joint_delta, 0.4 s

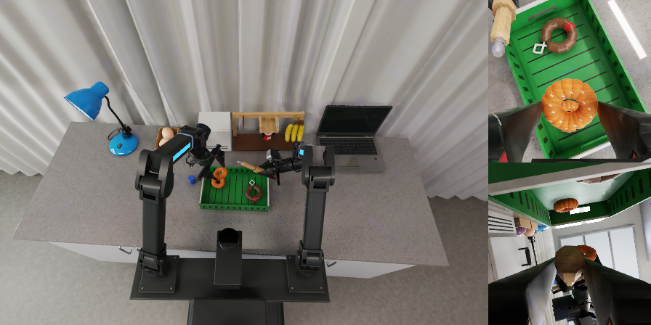R joints -3 137 84 -47 -69 -91, 393 -110 123, -2 93 -37, -98 5 17, 28. L joints -15 126 93 -58 27 -78, 372 61 146, -15 -44 -89, -90 44 -7, 63. Camera -133 -39 1094, 50 0 -86, 0 -100 0

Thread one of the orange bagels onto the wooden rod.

R500500500500500500472 L559562610452776302490
